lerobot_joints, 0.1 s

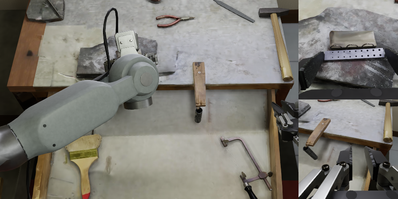R joints 9 8 -58 122 90 -12 25, 558 -250 112, 83 22 -51, 26 -97 0, 22. L joints -18 -70 61 -71 -121 13 -62, 750 95 26, 67 12 -74, 18 -98 1, 85. Camera 117 -9 859, 52 5 -85, 2 -100 -5
{"right_j1.pos": 8.8, "right_j2.pos": 7.8, "right_j3.pos": -58.2, "right_j4.pos": 121.7, "right_j5.pos": 90.5, "right_j6.pos": -12.1, "right_j7.pos": 25.4, "right_grip.pos": 22, "left_j1.pos": -17.6, "left_j2.pos": -69.5, "left_j3.pos": 61.4, "left_j4.pos": -70.5, "left_j5.pos": -121.5, "left_j6.pos": 13.4, "left_j7.pos": -61.8, "left_grip.pos": 84}

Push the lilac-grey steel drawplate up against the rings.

{"right_j1.pos": 8.8, "right_j2.pos": 7.8, "right_j3.pos": -58.2, "right_j4.pos": 121.7, "right_j5.pos": 90.5, "right_j6.pos": -12.1, "right_j7.pos": 25.4, "right_grip.pos": 21, "left_j1.pos": -17.5, "left_j2.pos": -69.6, "left_j3.pos": 61.6, "left_j4.pos": -70.4, "left_j5.pos": -121.5, "left_j6.pos": 13.6, "left_j7.pos": -61.7, "left_grip.pos": 82}
